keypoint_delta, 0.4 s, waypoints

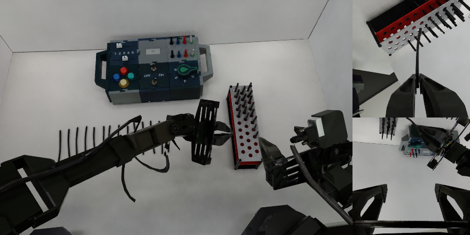R 188 545 218, -30 57 77, -95 -6 -32, 71. L 117 721 303, 71 66 24, 16 -49 85, 3. Camera 931, -2 90 43, 100 2 0

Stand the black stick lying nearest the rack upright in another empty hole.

R500500500 L552478531494523444500503446
